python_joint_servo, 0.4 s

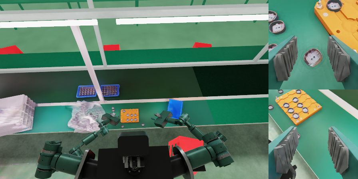R joints -92 58 73 -115 36 54 -7, 416 -199 175, 49 54 -69, 74 -67 0, 39. L joints 67 90 -51 -59 6 38 -31, 503 165 40, 59 -33 -74, -49 -87 -1, 38. Camera -137 1 1440, 56 -2 -82, -5 -100 -1
right.servo_j([-1.603, 1.010, 1.277, -2.011, 0.630, 0.942, -0.115])
right.gripper.move(0.039)
left.servo_j([1.167, 1.565, -0.896, -1.034, 0.107, 0.671, -0.550])
left.gripper.move(0.038)

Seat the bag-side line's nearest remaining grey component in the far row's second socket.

right.gripper.move(0.037)
left.servo_j([1.155, 1.578, -0.894, -0.970, 0.103, 0.633, -0.555])
left.gripper.move(0.036)
